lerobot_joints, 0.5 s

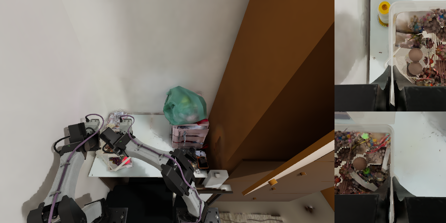R joints 59 115 101 -42 41 45, 328 141 164, 78 3 -63, 3 -100 -2, 3. L joints 18 68 54 -31 10 12, 311 305 166, 71 4 -70, 3 -100 -3, 3. Camera -99 -61 866, 69 -1 -73, 0 -100 2
{"right_j1.pos": 59.2, "right_j2.pos": 115.0, "right_j3.pos": 101.2, "right_j4.pos": -42.1, "right_j5.pos": 40.8, "right_j6.pos": 45.1, "right_grip.pos": 3, "left_j1.pos": 18.1, "left_j2.pos": 68.4, "left_j3.pos": 54.0, "left_j4.pos": -31.3, "left_j5.pos": 10.5, "left_j6.pos": 12.3, "left_grip.pos": 3}

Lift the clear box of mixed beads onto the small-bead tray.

{"right_j1.pos": 62.2, "right_j2.pos": 114.5, "right_j3.pos": 93.6, "right_j4.pos": -40.0, "right_j5.pos": 43.6, "right_j6.pos": 49.9, "right_grip.pos": 0, "left_j1.pos": 20.6, "left_j2.pos": 66.1, "left_j3.pos": 45.6, "left_j4.pos": -27.9, "left_j5.pos": 14.2, "left_j6.pos": 14.9, "left_grip.pos": 0}
